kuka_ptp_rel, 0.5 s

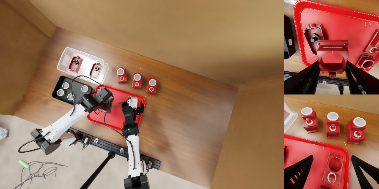R joints 30 92 53 -7 12 10, 382 -63 113, 68 17 -71, 26 -97 1, 92. L joints -23 102 83 -70 -1 -36, 300 115 123, 0 0 -100, 21 -98 0, 56. Camera 365 -132 944, 10 4 -99, 34 -94 0

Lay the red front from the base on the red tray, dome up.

R: PTP_REL {A1 -10.87, A2 6.66, A3 10.93, A4 -6.75, A5 -6.30, A6 -5.67}
R: GRIP(93.2)
L: PTP_REL {A1 -11.19, A2 2.74, A3 2.36, A4 0.37, A5 0.11, A6 -5.74}
L: GRIP(45.5)
